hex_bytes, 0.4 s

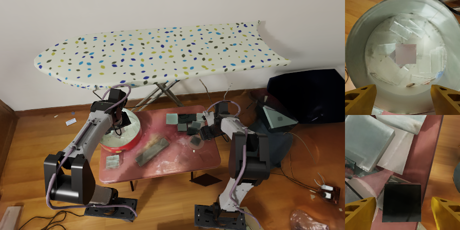R 215 836 465, -11 95 31, 94 0 33, 64. L -241 720 437, -21 92 34, 86 1 51, 63. Camera 868, 2 82 57, 100 -2 0

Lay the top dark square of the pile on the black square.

7FB8058018008008004CD800800800800800800580
